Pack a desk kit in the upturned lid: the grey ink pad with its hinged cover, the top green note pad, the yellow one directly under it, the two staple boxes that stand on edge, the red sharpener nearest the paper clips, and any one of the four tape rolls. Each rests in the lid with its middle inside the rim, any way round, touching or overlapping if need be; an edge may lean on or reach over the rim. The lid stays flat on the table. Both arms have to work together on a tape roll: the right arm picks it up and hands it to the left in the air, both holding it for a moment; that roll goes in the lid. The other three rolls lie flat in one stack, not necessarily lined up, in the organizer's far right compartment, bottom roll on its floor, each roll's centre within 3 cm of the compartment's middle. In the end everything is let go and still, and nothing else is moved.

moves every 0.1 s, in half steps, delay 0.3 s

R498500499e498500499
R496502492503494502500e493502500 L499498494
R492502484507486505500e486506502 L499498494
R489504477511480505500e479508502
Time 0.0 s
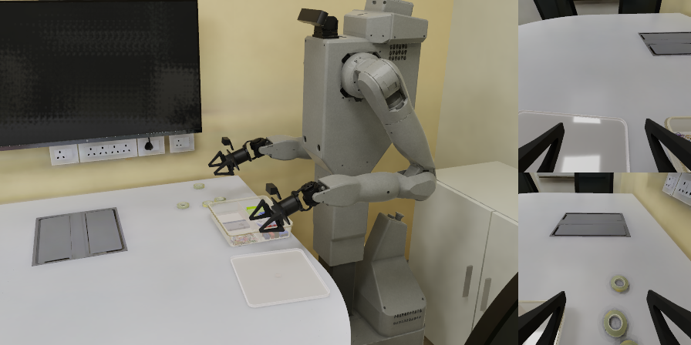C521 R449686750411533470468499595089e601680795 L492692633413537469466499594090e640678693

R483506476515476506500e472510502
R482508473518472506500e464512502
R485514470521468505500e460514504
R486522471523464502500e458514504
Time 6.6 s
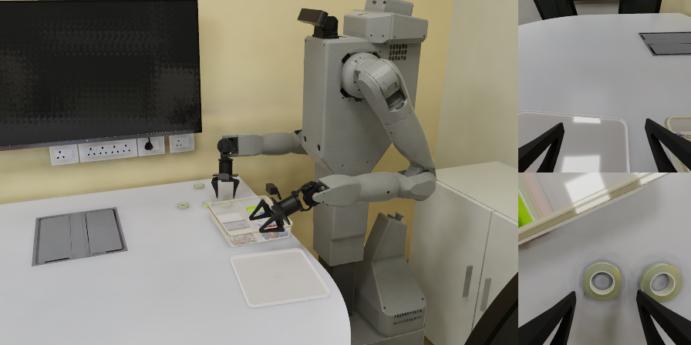C521 R462720754498596474400499506067e557681820 L492692633413537469466499594090e640678693

R496498502
R496498502
hold
hold
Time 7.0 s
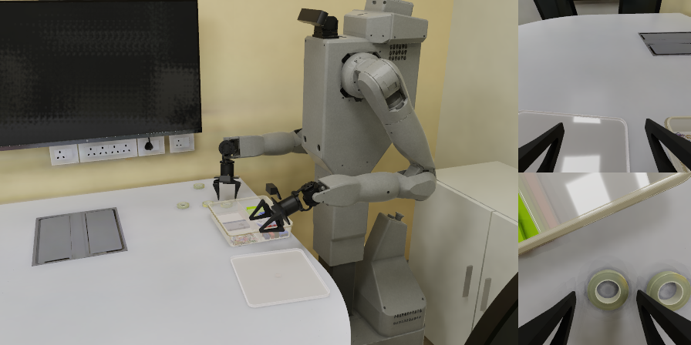C521 R464721752499596474400500505067e557680821 L492692633413537469466499594090e640678693

R498508503
R498516503
R498518503
R498516503
R500514500e496496509
R500516500e495496511
R502518501
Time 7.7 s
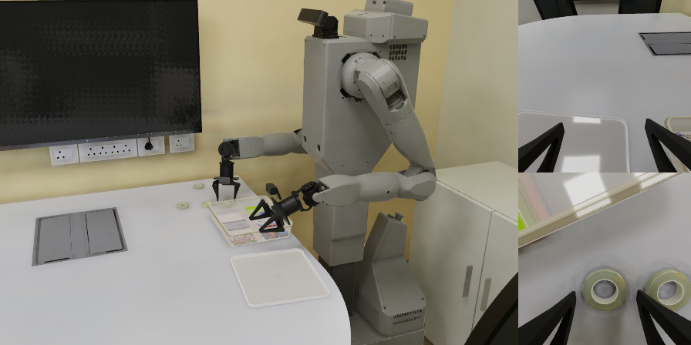C521 R463723753498597474400499506067e557680821 L492692633413537469466499594090e640678693

R499512504501500498471
R503504500498498499471
R502502497498498499484
R502502497500498500488
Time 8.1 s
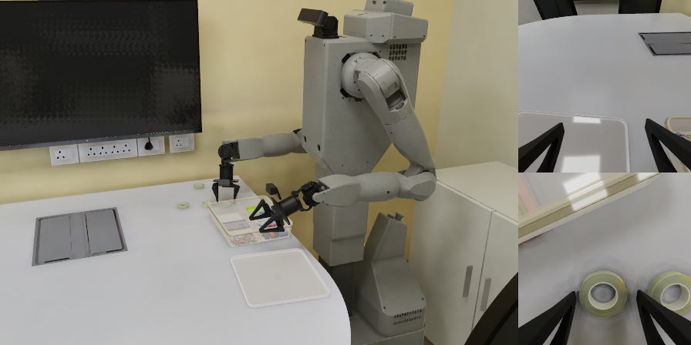C521 R462726753497597474400499506061e557680822 L492692633413537469466499594090e640678693

R501500498500500500488
R501500498500500500488
hold
hold
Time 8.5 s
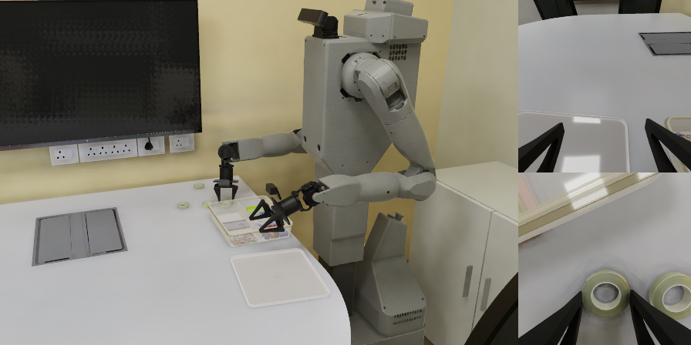C521 R463726753498596474400500506051e556680822 L492692633413537469466499594090e640678693

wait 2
R502454497
R502408494
R497400473500494503490
R487418456501490506490
R494450439500484503490e434492500
R500470431499482502490e439494493
R499484433500480500490
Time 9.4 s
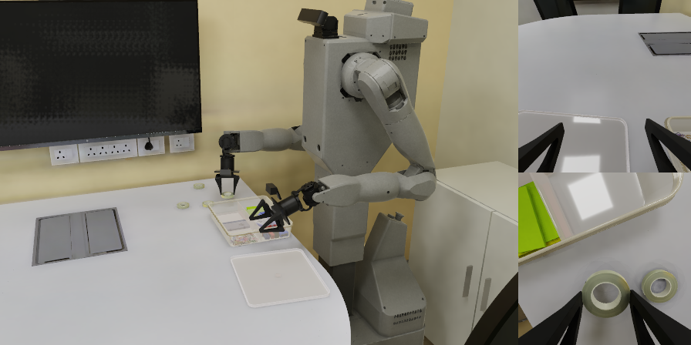C521 R464713750499597474400500503051e552678825 L492692633413537469466499594090e640678693

R494488437499480502490
R491490433499478502490
R498494430499478502490e439494476
R500502431500478500490e439492479
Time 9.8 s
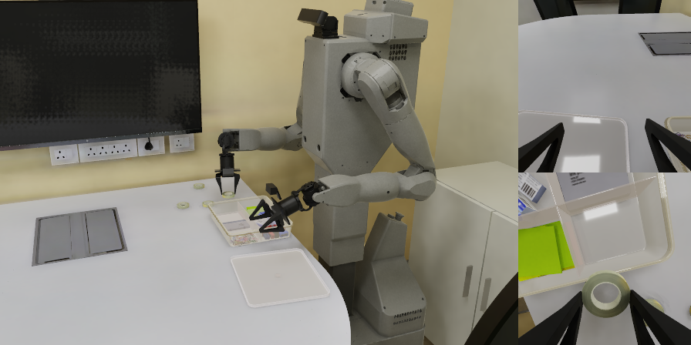C521 R466708736503596474401500490051e541678822 L492692633413537469466499594090e640678693

R492500445500482503490
R480500469502490504490
R491512481499494502490
R499524487e485492507
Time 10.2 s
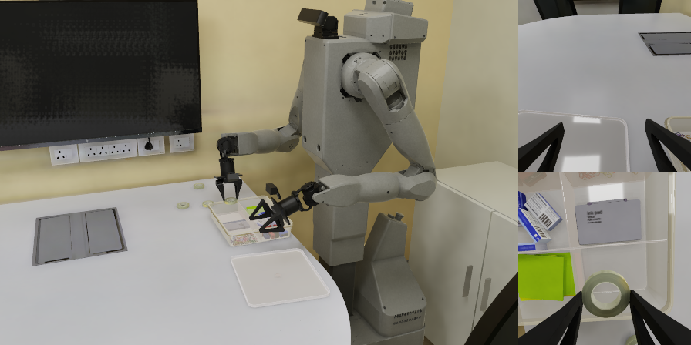C521 R468709722509596474404502473051e532678817 L492692633413537469466499594090e640678693

R502532494e486488517
R501522506
R484510508
R488508504
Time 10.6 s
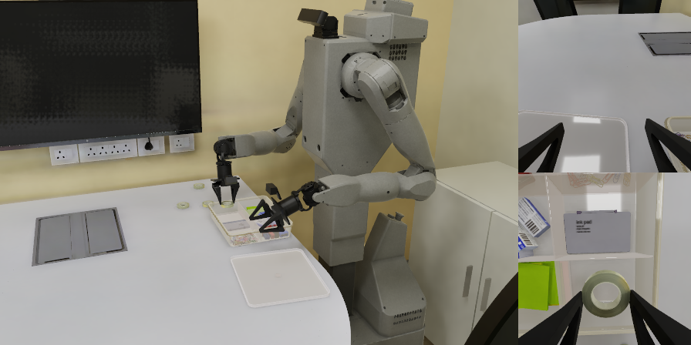C521 R467712717509596474405500469051e528677815 L492692633413537469466499594090e640678693

R494512501e490494507
R496516502e490492510
R498514503
R492512504
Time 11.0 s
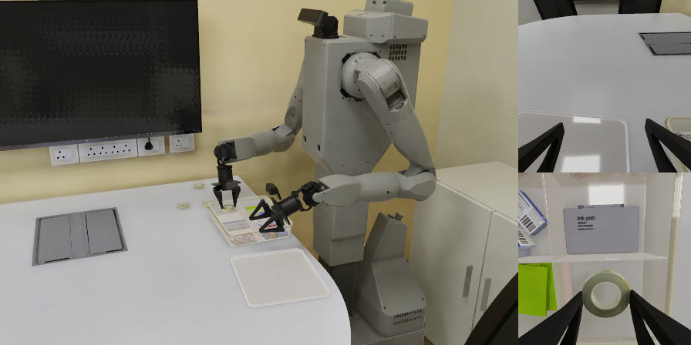C521 R467715718508596474405500470051e527676817 L492692633413537469466499594090e640678693

R496506502
hold
hold
R497498500
